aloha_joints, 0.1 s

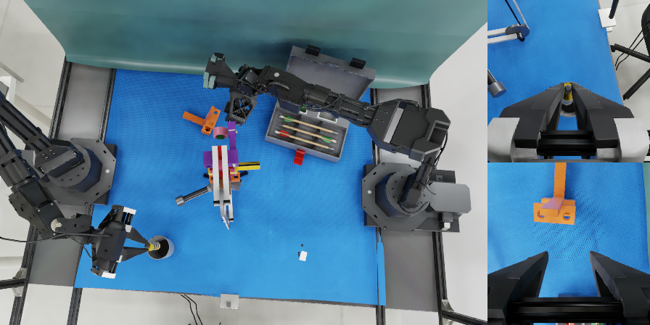R joints -23 20 -9 6 52 -16, 195 35 173, 9 41 -91, 99 -17 2, 42. L joints -54 -24 42 -138 -47 113, -200 201 215, -10 -68 -72, -99 16 -1, 6. Camera -195 -21 1047, 25 1 -97, 8 -100 1
[-0.944, -0.416, 0.728, -2.404, -0.825, 1.964, 0.09, -0.401, 0.354, -0.152, 0.113, 0.905, -0.281, 0.63]

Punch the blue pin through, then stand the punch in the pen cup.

[-0.943, -0.427, 0.732, -2.398, -0.813, 1.963, 0.00, -0.401, 0.354, -0.152, 0.113, 0.905, -0.281, 0.64]
